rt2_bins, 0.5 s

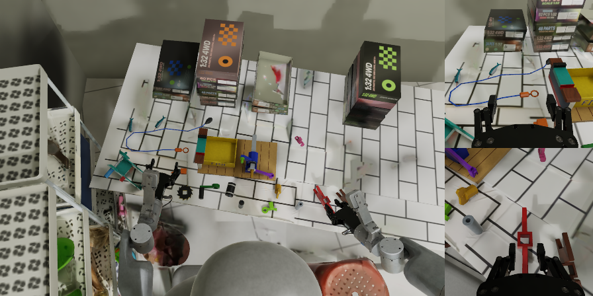R 350 -319 71, 68 35 -64, 46 -89 0, 29. L 459 229 125, 96 -13 -27, -13 -99 0, 69. Camera 68 54 1236, 38 -1 -93, 2 -100 2

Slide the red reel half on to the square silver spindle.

0 127 128 105 128 127 128 143 128 128 128 128 128 128 0
